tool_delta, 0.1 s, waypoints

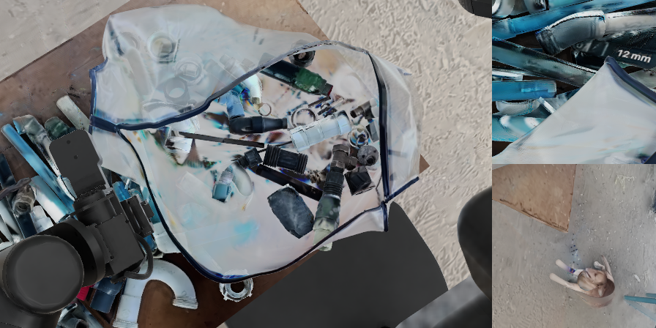R 321 729 442, -62 58 53, 66 2 75, 105. L -180 868 95, -11 97 20, 90 1 45, 22. Camera 970, 0 98 20, 100 0 0

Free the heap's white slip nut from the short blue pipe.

L494495503500500500501
